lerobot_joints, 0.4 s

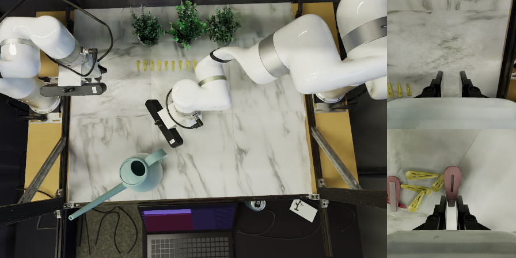R joints 12 29 -70 1 41 -20, -100 1 33, 0 -1 -100, -86 -51 0, 12. L joints 7 -51 -9 0 59 97, 29 316 126, 0 0 -100, 1 100 0, 23. Camera -310 -8 967, 17 -1 -98, -4 -100 0
{"right_j1.pos": 11.6, "right_j2.pos": 28.9, "right_j3.pos": -70.1, "right_j4.pos": 0.5, "right_j5.pos": 40.6, "right_j6.pos": -20.3, "right_grip.pos": 14, "left_j1.pos": 7.5, "left_j2.pos": -51.3, "left_j3.pos": -8.7, "left_j4.pos": 0.2, "left_j5.pos": 58.7, "left_j6.pos": 97.4, "left_grip.pos": 26}

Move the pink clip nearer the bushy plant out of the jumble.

{"right_j1.pos": 11.4, "right_j2.pos": 16.6, "right_j3.pos": -53.0, "right_j4.pos": 0.6, "right_j5.pos": 35.4, "right_j6.pos": -20.6, "right_grip.pos": 0, "left_j1.pos": 7.5, "left_j2.pos": -51.3, "left_j3.pos": -8.7, "left_j4.pos": 0.2, "left_j5.pos": 58.7, "left_j6.pos": 97.4, "left_grip.pos": 27}
